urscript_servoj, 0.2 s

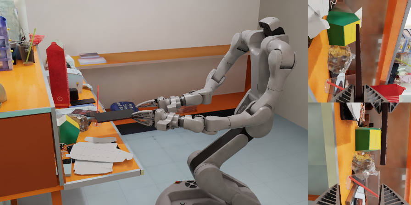R joints -62 -28 -65 -104 -56 -60 7, 426 -58 89, 98 5 -18, 18 1 98, 59. L joints 79 -6 -11 -86 -84 36 0, 469 85 123, 90 -43 1, 0 1 100, 11. Base. Camera 634 1740 806, -15 -93 -34, -99 16 0
servoj([-1.0903, -0.4873, -1.1344, -1.8211, -0.9780, -1.0477, 0.1246]) # right
rq_move(130) # right
servoj([1.3781, -0.0967, -0.1877, -1.4943, -1.4645, 0.6279, -0.0063]) # left
rq_move(231) # left
set_base([0.000, 0.000, 0.0000])

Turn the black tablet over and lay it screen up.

rq_move(128) # right
servoj([1.3855, -0.0967, -0.1964, -1.5303, -1.4827, 0.6421, 0.0252]) # left
rq_move(255) # left
set_base([0.000, 0.000, 0.0005])
